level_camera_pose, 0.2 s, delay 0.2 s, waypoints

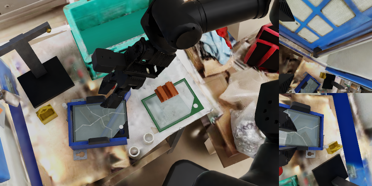R -99 897 319, -51 84 -18, -19 10 98, 35. L -174 492 -144, -45 82 36, 62 -1 79, 108. Camera 1032, 0 94 35, 100 0 0
R475724330449584482481510598035 L456623214455582536562499579108

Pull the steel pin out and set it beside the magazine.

R484726325438571467463510592036
